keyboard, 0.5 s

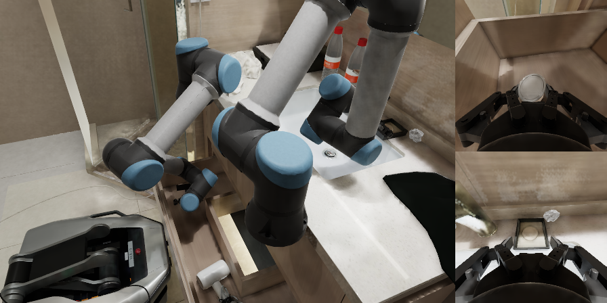R 502 611 858, 74 64 22, 29 -1 -96, 85. L -195 1185 1054, -15 70 70, 98 1 20, 54. Camera 1270, 0 64 77, 100 0 0

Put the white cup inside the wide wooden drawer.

R> d5 f4 w1 L> f17 x40
